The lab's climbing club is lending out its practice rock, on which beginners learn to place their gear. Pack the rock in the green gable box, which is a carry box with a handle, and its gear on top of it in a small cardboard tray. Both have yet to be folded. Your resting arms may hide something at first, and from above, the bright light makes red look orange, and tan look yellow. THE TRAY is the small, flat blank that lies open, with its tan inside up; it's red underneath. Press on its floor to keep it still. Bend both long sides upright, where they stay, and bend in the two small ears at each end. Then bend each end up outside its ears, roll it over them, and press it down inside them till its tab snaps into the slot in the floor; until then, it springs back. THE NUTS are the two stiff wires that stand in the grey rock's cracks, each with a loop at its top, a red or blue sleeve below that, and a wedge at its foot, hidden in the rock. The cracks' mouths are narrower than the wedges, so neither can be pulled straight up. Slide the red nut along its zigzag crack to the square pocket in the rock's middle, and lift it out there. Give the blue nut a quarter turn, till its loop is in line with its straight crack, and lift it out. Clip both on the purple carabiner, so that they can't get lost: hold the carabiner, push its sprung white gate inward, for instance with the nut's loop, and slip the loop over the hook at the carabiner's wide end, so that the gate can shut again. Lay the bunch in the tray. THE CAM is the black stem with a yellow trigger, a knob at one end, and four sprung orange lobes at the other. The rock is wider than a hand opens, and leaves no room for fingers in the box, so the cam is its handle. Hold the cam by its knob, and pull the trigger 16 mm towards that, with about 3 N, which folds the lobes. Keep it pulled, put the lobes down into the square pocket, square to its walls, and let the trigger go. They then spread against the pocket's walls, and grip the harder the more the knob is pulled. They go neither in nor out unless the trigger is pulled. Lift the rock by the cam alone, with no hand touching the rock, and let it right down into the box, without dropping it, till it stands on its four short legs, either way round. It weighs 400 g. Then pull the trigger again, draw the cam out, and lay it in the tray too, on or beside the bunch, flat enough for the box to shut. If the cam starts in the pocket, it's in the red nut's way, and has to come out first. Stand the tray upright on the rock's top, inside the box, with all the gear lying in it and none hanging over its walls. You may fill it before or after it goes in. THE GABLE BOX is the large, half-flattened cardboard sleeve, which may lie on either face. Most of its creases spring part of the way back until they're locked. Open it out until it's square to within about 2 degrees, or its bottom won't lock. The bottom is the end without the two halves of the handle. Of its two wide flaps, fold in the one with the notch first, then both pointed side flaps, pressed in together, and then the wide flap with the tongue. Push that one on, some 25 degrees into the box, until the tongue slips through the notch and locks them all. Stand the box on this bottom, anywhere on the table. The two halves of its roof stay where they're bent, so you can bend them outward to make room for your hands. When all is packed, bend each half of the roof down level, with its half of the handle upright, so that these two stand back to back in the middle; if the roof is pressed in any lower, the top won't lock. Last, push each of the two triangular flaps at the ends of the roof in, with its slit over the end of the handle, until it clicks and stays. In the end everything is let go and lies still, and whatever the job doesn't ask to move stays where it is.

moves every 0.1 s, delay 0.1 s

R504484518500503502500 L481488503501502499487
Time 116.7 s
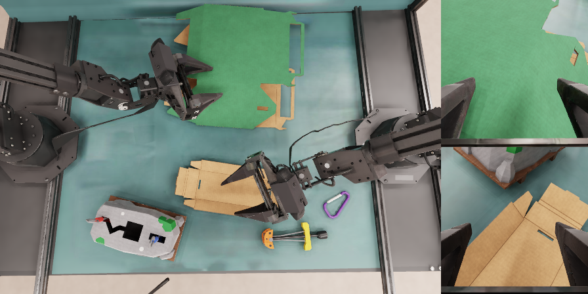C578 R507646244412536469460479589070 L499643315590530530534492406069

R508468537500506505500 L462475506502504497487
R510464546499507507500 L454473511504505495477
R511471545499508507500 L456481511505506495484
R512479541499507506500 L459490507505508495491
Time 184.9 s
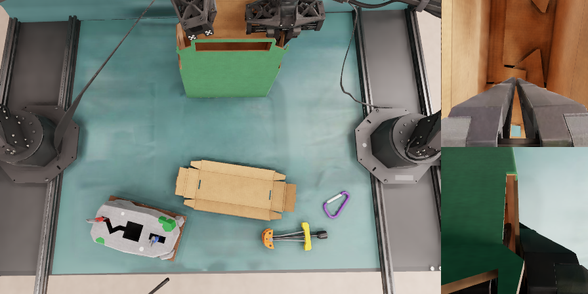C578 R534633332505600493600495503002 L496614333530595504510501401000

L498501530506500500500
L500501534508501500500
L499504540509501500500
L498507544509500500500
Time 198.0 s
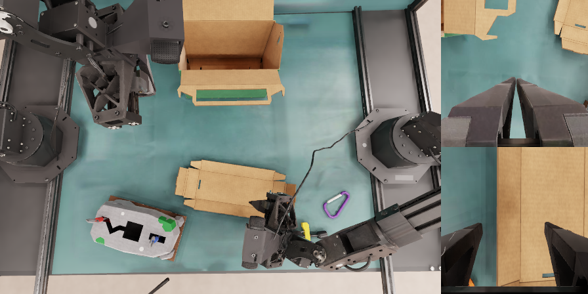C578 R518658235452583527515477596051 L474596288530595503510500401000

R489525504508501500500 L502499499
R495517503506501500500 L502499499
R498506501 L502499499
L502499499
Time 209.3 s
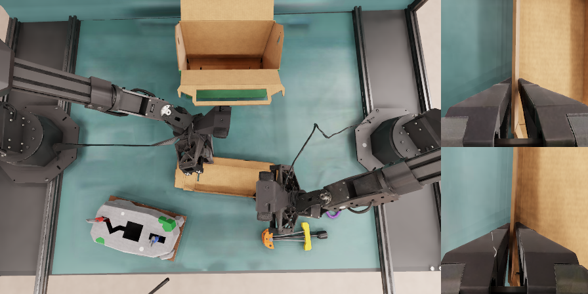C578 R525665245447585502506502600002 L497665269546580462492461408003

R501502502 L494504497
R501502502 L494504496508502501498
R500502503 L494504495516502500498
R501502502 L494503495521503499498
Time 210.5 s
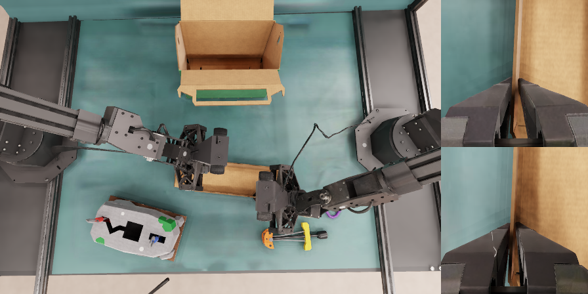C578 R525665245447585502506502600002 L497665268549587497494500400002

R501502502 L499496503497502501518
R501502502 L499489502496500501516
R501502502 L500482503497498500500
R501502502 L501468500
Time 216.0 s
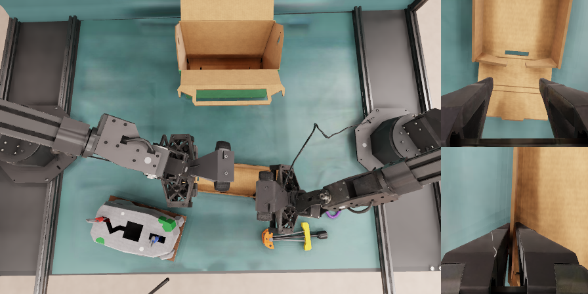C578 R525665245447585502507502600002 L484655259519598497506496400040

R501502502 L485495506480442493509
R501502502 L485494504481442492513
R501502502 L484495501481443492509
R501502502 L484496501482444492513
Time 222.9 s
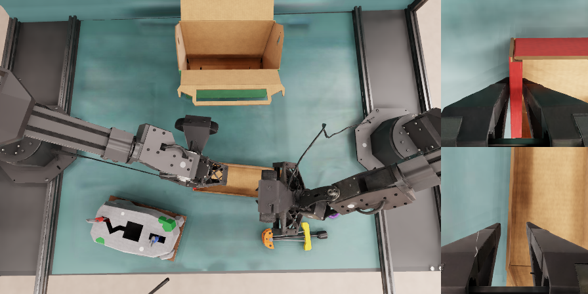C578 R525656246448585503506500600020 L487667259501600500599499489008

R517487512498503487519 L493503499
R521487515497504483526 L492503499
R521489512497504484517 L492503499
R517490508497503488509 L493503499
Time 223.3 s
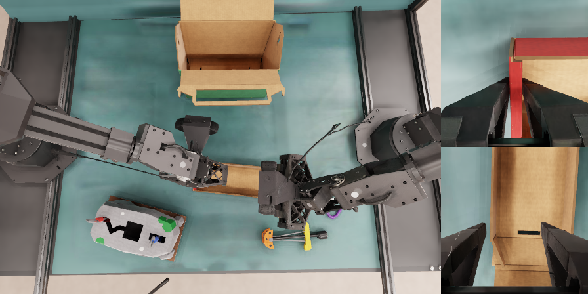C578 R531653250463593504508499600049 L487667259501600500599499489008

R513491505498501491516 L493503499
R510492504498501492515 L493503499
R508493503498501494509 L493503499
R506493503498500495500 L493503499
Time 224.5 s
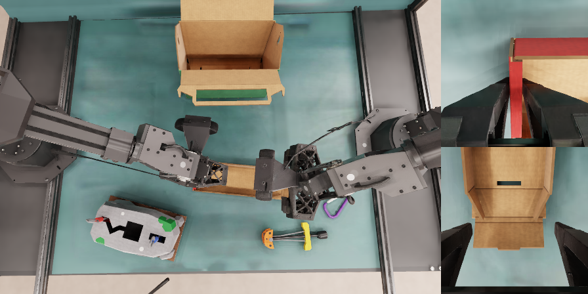C578 R541652254485599503510499599069 L487667259501600500599499489008

R497494499 L497503500
R498495499 L497503500
R498495499 L497503499
R498495499 L497503500
R498495499 L497503500
R498495499 L497503499
R498496500 L497503500
R499497500 L497503499
L497503500
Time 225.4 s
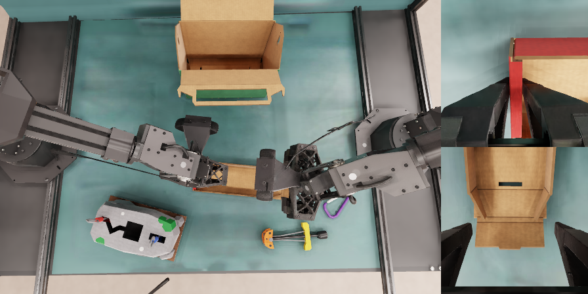C578 R540651254484599502510499599069 L487667259501600500599499489008

L497503500
L497503500
L497503500
R503514498501501498500 L497503499
R507528496502502496500 L497503499
R509537497502501496500 L497503500
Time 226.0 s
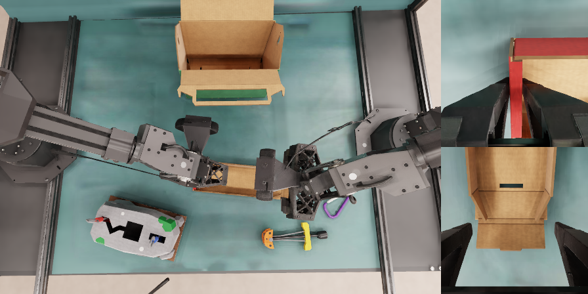C578 R540653254483599502511500599069 L487667259501600500599499489008

R509538498502500497500 L497503500
R503526499 L497503499
R499514500501501499500 L497503500
R498506501500501500481 L497503500
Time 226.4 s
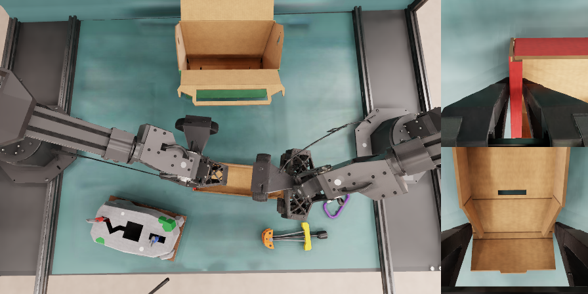C578 R540662253485599504512498599069 L487667259501600500599499489008

R497504501500501500481 L497503500
R495504501500501499475 L497503499
R494505501501501499485 L498502500
R491505501500500499492 L497503500
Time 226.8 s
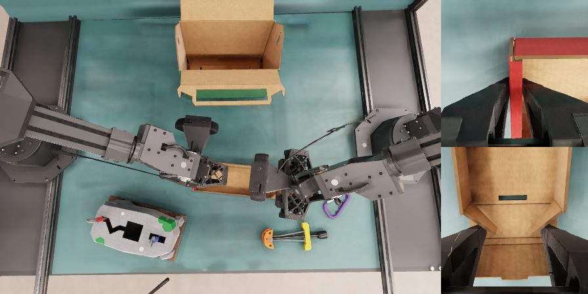C578 R539662253484599503513499599041 L487667259500600500599500489008

R489505502 L497503500
R488504503 L498502499
R487503503 L497503500
R491503502 L497503500
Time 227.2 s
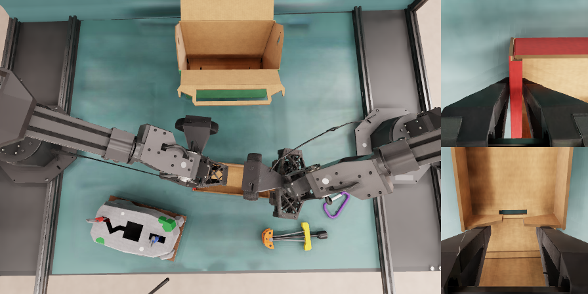C578 R536663254485599503512499599037 L487667259500600500599500489008

R495503501 L498502500
R504496499 L497503500
R511489498501499500500 L497503500
R509475496500499501500 L497503500
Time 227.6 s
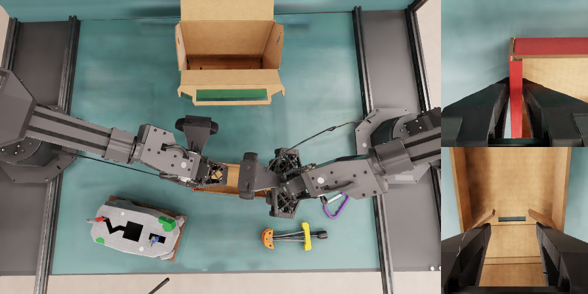C578 R535662254485599503512499599037 L487667259500600500599500489008

R506465495500499502500 L498502500
R510476496494522504507 L497503500
R513487496487543507507 L497503499
R517497497484555509512 L497503500
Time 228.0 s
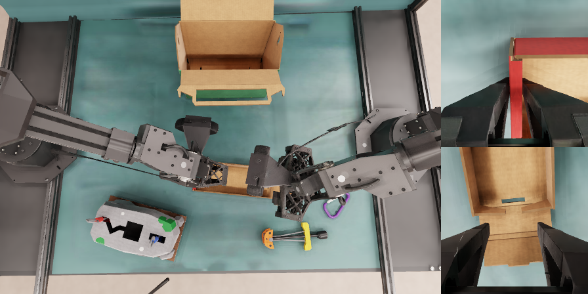C578 R537653253481598502529504596041 L486667259500600500599500489008

R518500497483556509508 L497503499
R517500496484555510512 L497503500
R517500497484555510509 L498502500
R517500497485555510512 L497503500
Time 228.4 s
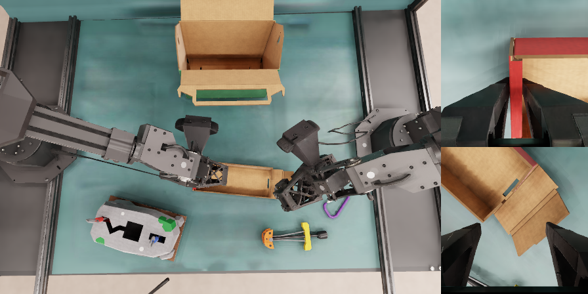C578 R541651253468595500584528547056 L486667259500600500599500489008

R517500499485554510508 L497503500
R506519503493533505505 L497503500
R495537506500512500500 L497503500
R488539507503501498500 L498502499
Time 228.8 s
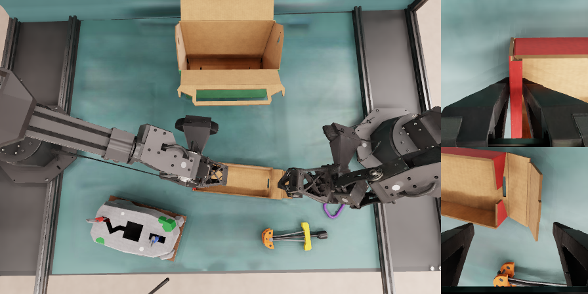C578 R544652252459591505591541489066 L486667259500600500599500489008

R487531506 L498502500
R486522505 L497503500
R484516503 L497503500
R485511504 L497503500
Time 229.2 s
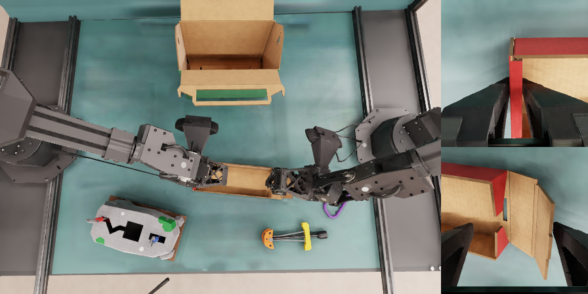C578 R538661253460591507591540489066 L486667259500600500599500489008

R485506503 L497503500
R488504503499500491488 L497503500
R491501501498500483488 L498502500
R492502502497502478485 L498502500
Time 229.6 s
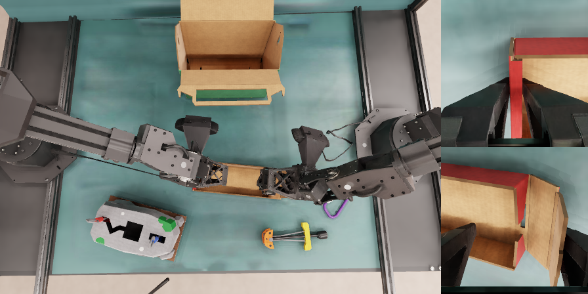C578 R533662254465593506593536490059 L486667259500600500599500489008

R492503502496503475490 L497503500
R492504502496503475489 L498503500
R491504502497502476494 L498503500
R495484499498501486493 L498503500
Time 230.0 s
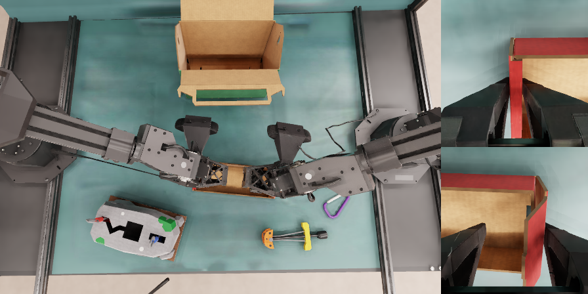C578 R531662254493600502599507489044 L486667259500600500599500489008

R499464497499500496495 L498503500
R504457496499500501492 L498503500
R509456496499500502494 L498503500
R527475496500500500500 L498503500
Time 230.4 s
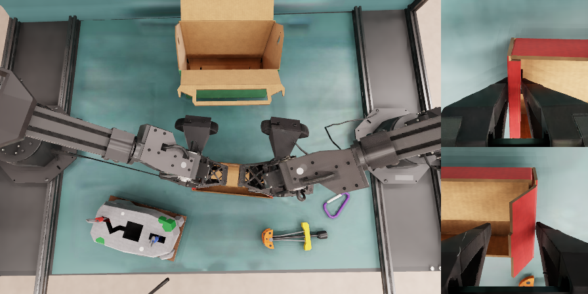C578 R531652254501600501599499488035 L486667259500600500599500489008

R543491494501500498500 L498503500
R542516495501499496500 L498503500
R532532497501499496500 L498502500
R508529501 L498502500
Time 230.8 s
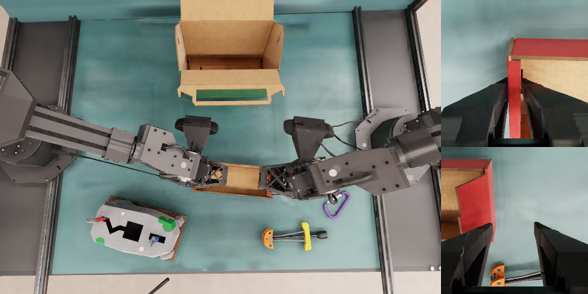C578 R541650253501600500599499488034 L486667259500600500599500489008

R490520503501501499500 L498503500
R484513503 L499502500
R480509504 L498503500
R483511504 L498503500
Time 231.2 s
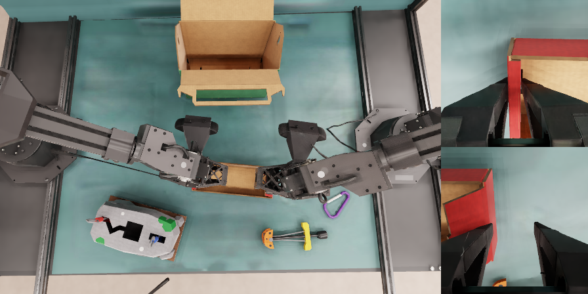C578 R539656253502600501599498488033 L486667259500600500599500489008

R484513505 L498503500
R495518504 L498503500
R504522502501500497500 L498502500
R507523502501500497500 L498502500
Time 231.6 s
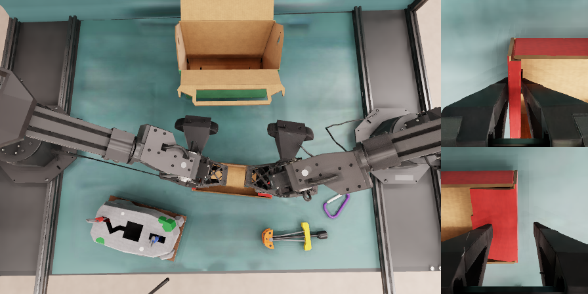C578 R534659254501600500599499487033 L486667259500600500599500489008

R509525502501500497500 L499502500
R505518501501499498492 L498502500
R501512502501500498492 L499502500
R501508502501500498489 L499502500
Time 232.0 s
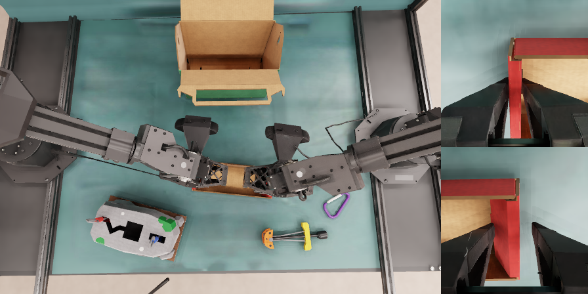C578 R534665254501600500599500487028 L486667259500600500599500489008

R502506501501500498493 L499502500
R502504501 L499502500
R503504501 L499502500
R504505501 L499502500
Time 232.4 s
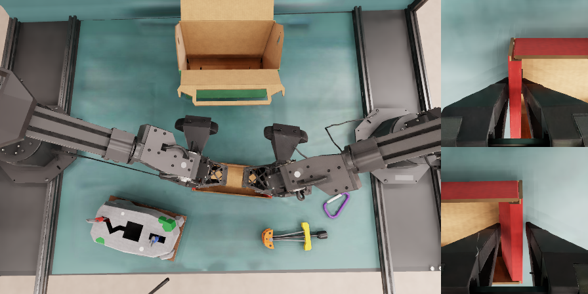C578 R534665254500600501599500487020 L486667259500600500599500489008

R504505501 L499502500
R503501501500500499481 L499502500
R501498500500500499481 L499502500
R500497501500500500492 L499502500
R500498501500500500494 L499502500
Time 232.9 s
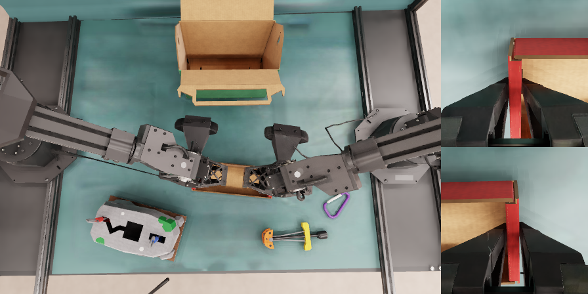C578 R534665254502600500599498487008 L486667260499600500599501489008

R500498500500500501494 L499502500
R501497500500500500494 L499502500
R501498500 L499502500
R501498500 L499502500
R501498500 L499502500
R501498500 L499502500
R501498500 L499502500
R501498500 L499502500
R501498500 L499502500
R501498500 L499502500
L499502500
L499502500
L499502500
R501499499500499500516 L497503500500500500515
R500498499500499501516 L494503500500500500515
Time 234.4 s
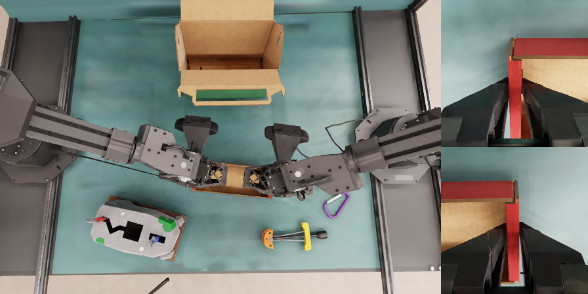C578 R534665254501600500599499487009 L486667259499600500599501489009

R500497499500500501512 L496497500500500499512
R499495498 L499489500
R499484499 L500476499
R499473499 L500464499
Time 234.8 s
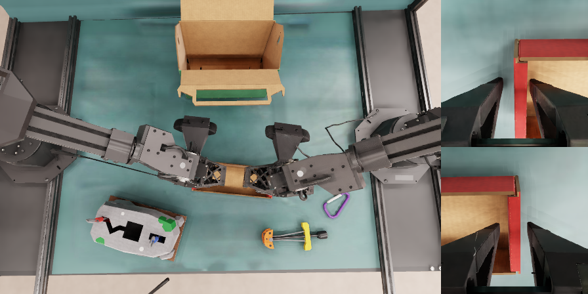C578 R534663254501600500599499487022 L485667260498600500599502489021

R499466499 L504454499499500496500
R499463499 L505452499499500496500
R499476499 L490447496496502493500
R499490499 L475442493493505489500
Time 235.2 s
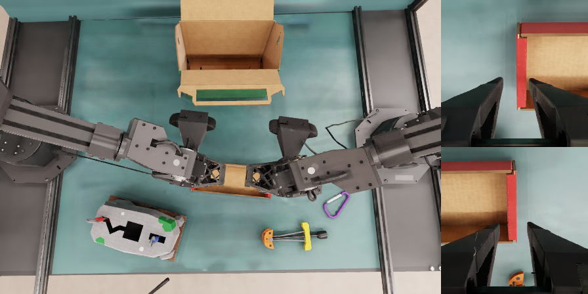C578 R534651254500600500599500488022 L484656259499600500599501489021

R515502496501506499500 L471441490489508483500
R531506492501511498500 L475445489486510479500
R542508488501513497500 L478451488485511476500
R543509487501514497500 L478457488485511475500
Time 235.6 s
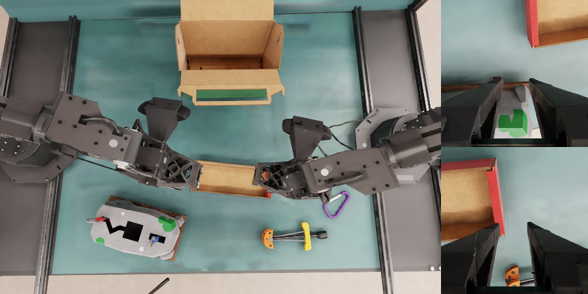C578 R540650252501600501598499478022 L475637255516598485596481478021

R542508488501514498500 L477463490487510474500
R542509489501513498500 L477467490488510473500
R542509488501512498500 L476472489490510473505
R544510488502511498500 L476476488491509472505
